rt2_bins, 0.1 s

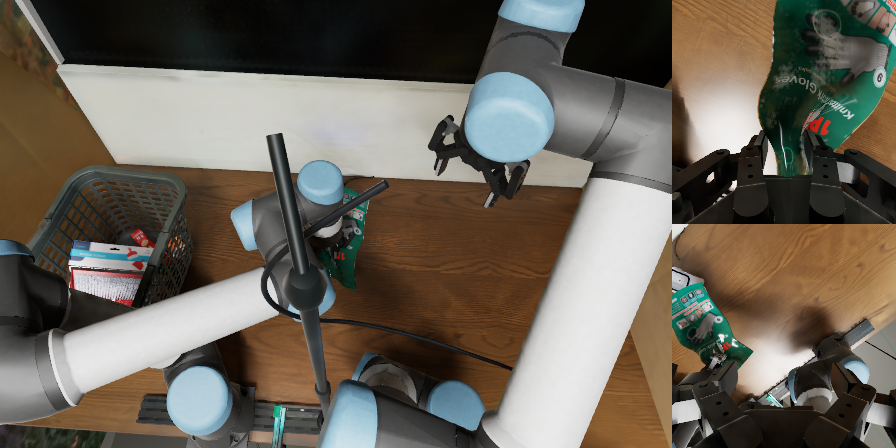R 276 -203 576, 0 0 -100, -66 -75 0, 85. L 307 25 276, 8 0 -100, 37 -93 3, 34. Camera -145 -12 1081, 55 2 -83, 5 -100 1

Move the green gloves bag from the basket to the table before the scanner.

0 128 128 128 128 128 128 0 132 111 116 122 128 126 255
